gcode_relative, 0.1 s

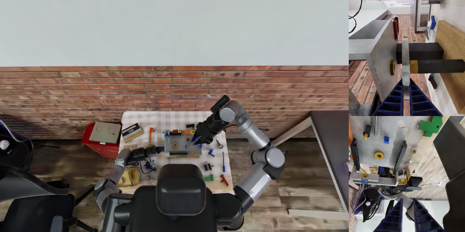R 326 -112 364, -25 48 -84, -93 -36 7, 18. L 365 36 128, 18 -98 0, 0 0 -100, 10. Camera 25 -4 1296, 45 0 -89, -1 -100 0

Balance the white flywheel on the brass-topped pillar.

T1 G91 G1 X0.0 Y0.0 Z0.0 A0.0 B0.0 C0.0 S17.5
T2 G91 G1 X0.7 Y-0.4 Z-1.0 A0.0 B0.0 C0.0 S0.0
